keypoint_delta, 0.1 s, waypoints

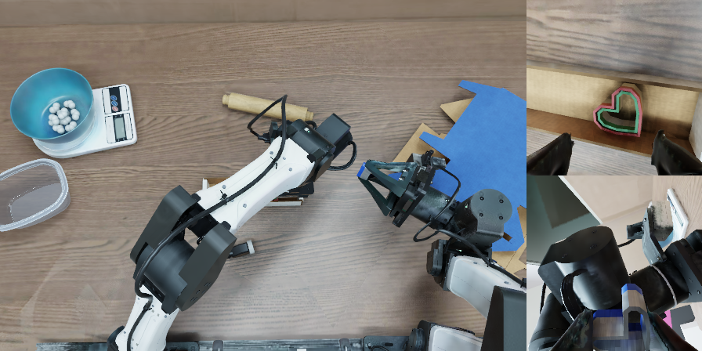R 168 695 270, -85 -2 53, -21 93 -29, 28. L 9 829 294, -26 95 16, 96 24 12, 45. Camera 900, -1 93 36, 100 1 0

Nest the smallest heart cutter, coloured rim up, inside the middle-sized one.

R500500500498506498501496501 L500502499494499501502500502
